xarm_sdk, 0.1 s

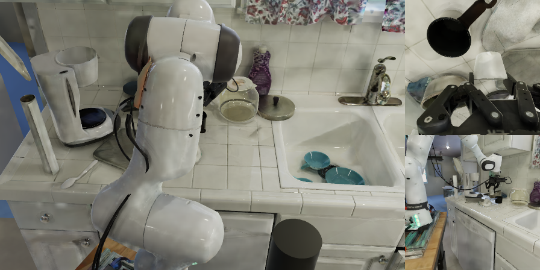R 585 322 307, 2 42 -91, -100 2 -1, 55. Camera -381 -305 1095, 69 37 -62, 48 -88 0
arm.set_servo_cartesian([584.5, 322.1, 306.6, -179.4, 24.6, -90.8])
arm.set_gripper_position(527)

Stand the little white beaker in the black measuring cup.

arm.set_servo_cartesian([599.3, 305.4, 310.2, -178.2, 36.6, -93.8])
arm.set_gripper_position(138)
